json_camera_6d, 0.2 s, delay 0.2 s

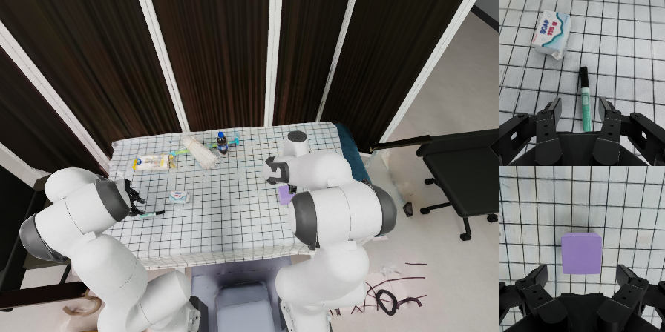R 178 82 1196, 3 57 82, 13 81 -57, 85. L -493 187 1207, 49 43 76, 19 80 -57, 47. Camera 1167, -2 -57 -82
{"right": {"position": [0.178, 0.082, 1.196], "rotation": [0.991, -0.124, 0.051, 0.130, 0.811, -0.571], "gripper": 0.085}, "left": {"position": [-0.493, 0.187, 1.207], "rotation": [0.852, -0.422, -0.311, 0.189, 0.800, -0.569], "gripper": 0.047}}

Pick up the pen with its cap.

{"right": {"position": [0.178, 0.082, 1.196], "rotation": [0.991, -0.123, 0.051, 0.130, 0.811, -0.571], "gripper": 0.085}, "left": {"position": [-0.502, 0.193, 1.207], "rotation": [0.833, -0.445, -0.328, 0.202, 0.797, -0.570], "gripper": 0.047}}
